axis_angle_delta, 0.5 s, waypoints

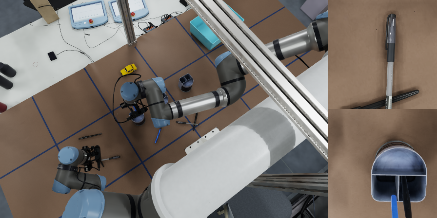R 487 255 238, 21 -1 -98, 4 100 -1, 7. L 367 620 127, -1 0 -100, -93 38 1, 32. Camera 61 329 1361, 25 -17 -95, -56 -83 0

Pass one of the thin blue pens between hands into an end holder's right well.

right position: -0.6 -0.2 -3.6; rotation: -0.95 0.28 -0.12 0.4; gripper: 0.0
left position: -0.8 -2.1 -3.1; rotation: 0.05 0.64 -0.77 0.2; gripper: 3.2
